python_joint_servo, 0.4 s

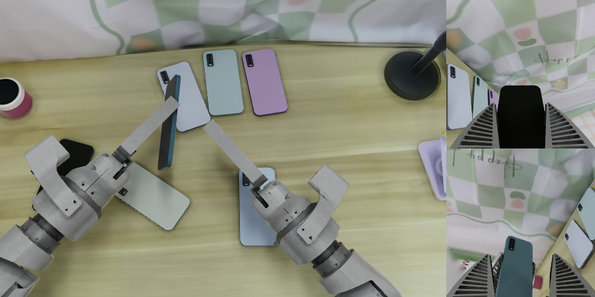R joints -97 -17 -5 -118 85 -27 11, 486 -1 146, 76 65 4, 20 -18 -96, 91. L joints 89 5 -18 -119 -82 56 -2, 524 89 150, 76 -64 -10, -16 -33 93, 71. Camera 255 13 773, 31 -3 -95, -2 -100 3
right.servo_j([-1.691, -0.292, -0.092, -2.065, 1.479, -0.464, 0.190])
right.gripper.move(0.091)
left.servo_j([1.552, 0.087, -0.317, -2.084, -1.431, 0.972, -0.041])
left.gripper.move(0.071)

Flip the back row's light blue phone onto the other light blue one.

right.servo_j([-1.640, -0.441, -0.097, -2.121, 1.326, -0.528, 0.207])
right.gripper.move(0.092)
left.servo_j([1.605, 0.256, -0.400, -2.197, -1.305, 0.997, -0.070])
left.gripper.move(0.053)
